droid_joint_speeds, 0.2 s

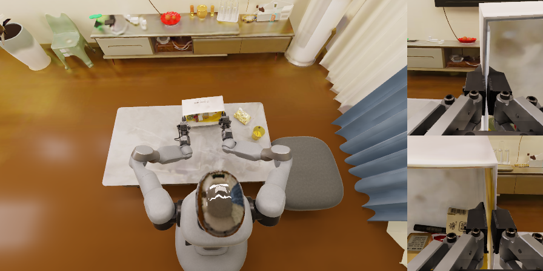R joints -3 59 -72 77 69 29 52, 708 -123 217, 99 4 -9, 5 -100 0, 7. L joints -4 -62 92 -76 -66 -45 -69, 687 171 214, 100 3 4, 3 -100 -1, 5. Camera -32 38 1398, 42 -1 -91, -4 -100 -1

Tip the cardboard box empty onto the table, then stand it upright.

[-0.18, 0.08, 0.17, -0.23, -0.31, 0.15, -0.03, 1.00, 0.24, -0.06, -0.24, 0.24, 0.39, -0.07, -0.12, 1.00]
